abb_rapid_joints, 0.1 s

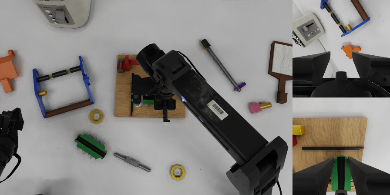R joints 38 124 111 -77 1 -52, 332 -50 60, -1 -1 -100, -100 0 1, 28. L joints 9 39 41 -42 1 -59, 243 333 170, 76 11 -64, -62 42 -66, 46. Camera 160 5 759, 24 0 -97, 2 -100 0
T_ROB_R: MoveAbsJ [38.0,124.3,111.1,-77.2,0.8,-51.9], vmax, fine, tool0;
T_ROB_R: g_MoveTo 27.6;
T_ROB_L: MoveAbsJ [9.1,39.3,41.3,-41.9,1.4,-59.3], vmax, fine, tool0;
T_ROB_L: g_MoveTo 45.6;

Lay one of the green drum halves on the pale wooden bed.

T_ROB_R: MoveAbsJ [38.0,124.6,111.2,-76.8,1.1,-51.5], vmax, fine, tool0;
T_ROB_R: g_MoveTo 0.0;
T_ROB_L: g_MoveTo 45.8;
